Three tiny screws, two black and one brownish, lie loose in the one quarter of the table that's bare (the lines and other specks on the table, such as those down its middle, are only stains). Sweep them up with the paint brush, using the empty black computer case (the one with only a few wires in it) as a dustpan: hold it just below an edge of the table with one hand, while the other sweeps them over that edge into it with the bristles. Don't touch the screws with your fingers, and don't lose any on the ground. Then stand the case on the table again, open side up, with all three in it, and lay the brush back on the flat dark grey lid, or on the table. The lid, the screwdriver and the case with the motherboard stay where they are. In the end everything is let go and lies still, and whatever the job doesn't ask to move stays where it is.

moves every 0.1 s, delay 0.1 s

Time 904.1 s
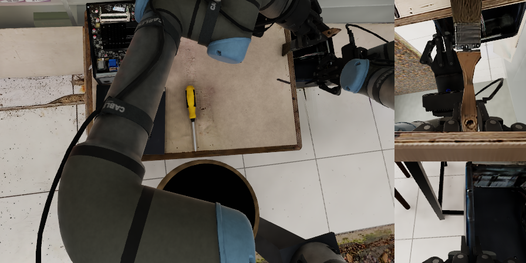C580 R615700319443582496493500600007 L601650333585553492513494599021

L510500499
L509501499
L509500499
L511500500
L510500499
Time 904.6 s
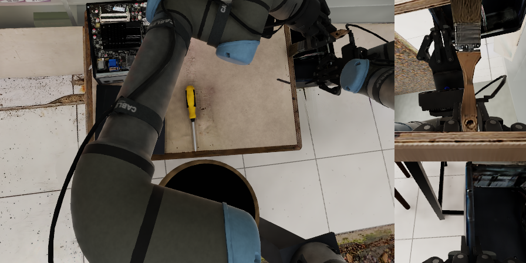C580 R615700319443582496493500600007 L607650332585553492513494599021

L509500500
L508500499
L507499500
L505494500
L503488500
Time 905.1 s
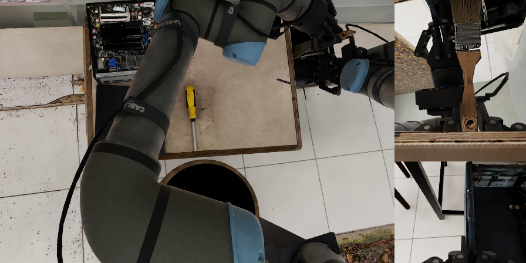C580 R615700319443582496493500600007 L611650332585553492513494599021

L501485500
L500482500
L500487500
L500492500
L500497501
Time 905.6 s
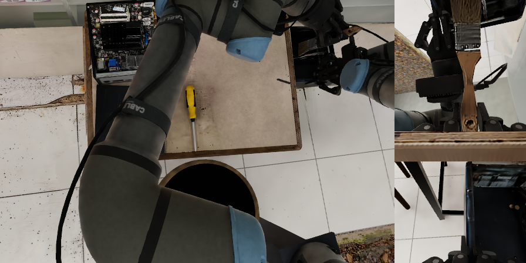C580 R615700319443582496493500600007 L611645332585553491513495599021

L500497501
L500498500
hold
hold
L500498500
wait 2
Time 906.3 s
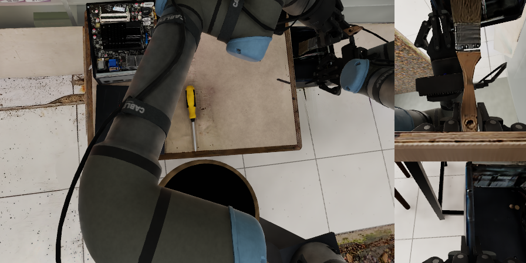C580 R615700319443582496493500600007 L611645332585553492513494599021

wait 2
L494500504
L478502512500500501490
L455504523500501502490
L433504531500502502490
L419503533501503501490
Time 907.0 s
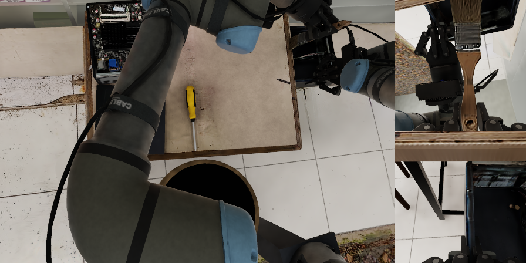C580 R615700319443582496493500600007 L598646338583554491515495599021

L411501531
L412499526500502499490
L420496519
L436495513500502498490
L458498507
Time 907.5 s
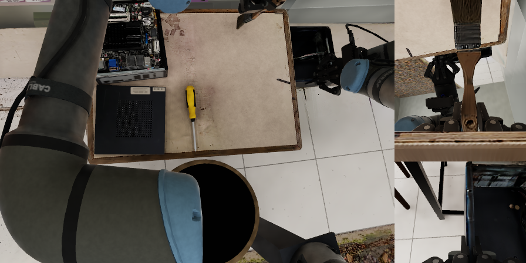C580 R615700319443582496493500600007 L564645349584554488517495598021

L481499503
L495503501
L499502500
hold
hold
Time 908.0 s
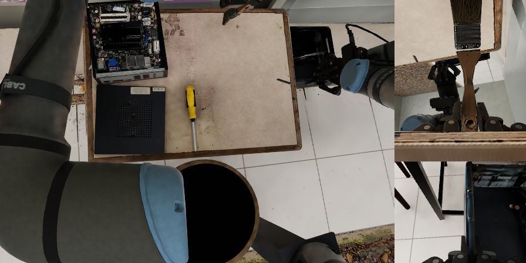C580 R615700319443582496493500600007 L556645350584553488518494598021

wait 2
L501507500
L503512500
L506514499
L508512498
L510509498
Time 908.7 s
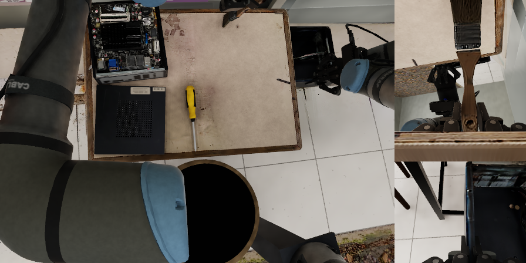C580 R615700319443582496493500600007 L558648350584553488518494598021

L510508499
L513505498
L515503498
L517502497
L517501497
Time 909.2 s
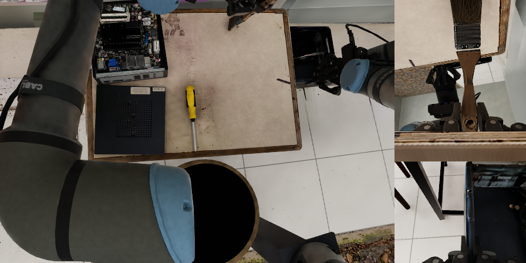C580 R615700319443582496493500600007 L562650349584553488518494598021

L517500497
L517501497
L517502498
L518501498
L518500498
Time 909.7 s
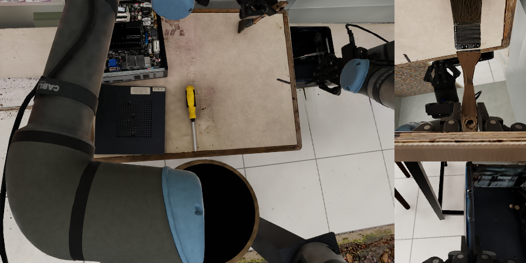C580 R615700319443582496493500600007 L570650348584553488518494598021

L518500497
L517500497
L517501497
L517501498
L517501498
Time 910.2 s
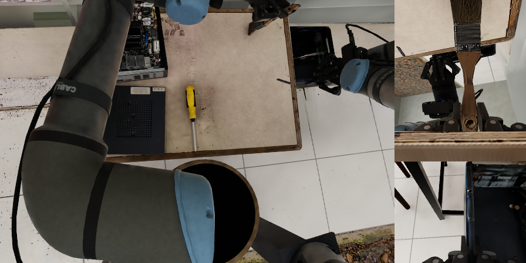C580 R615700319443582496493500600007 L577650347584553488518494598021

L517500498
L517500497
L518500497
L518501497
L517501498
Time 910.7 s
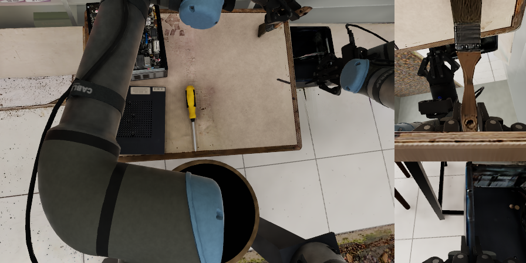C580 R615700319443582496493500600007 L584650346584553488518494598021

L517501498
L517500497
L518500497
L517501497
L517501498
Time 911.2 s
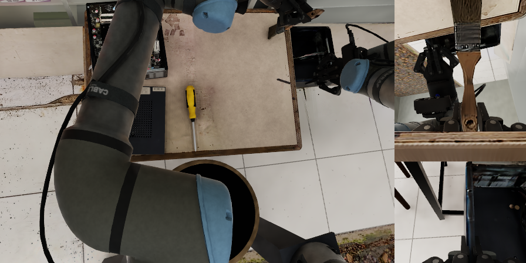C580 R615700319443582496493500600007 L592650344584553488518494598021

L517501497
L517500497
L517501497
L517501498
L517501498
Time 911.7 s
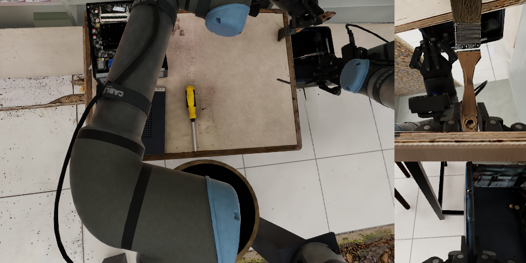C580 R615700319443582496493500600007 L599650343584553488518494598021

L516501497
L511501498
L510501498
L511500499
L512501498
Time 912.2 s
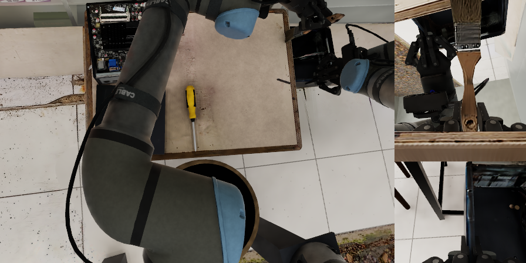C580 R615700319443582496493500600007 L605650342584553488518494598021

L511500498
L509501498
L509500498
L508501499
L506494499
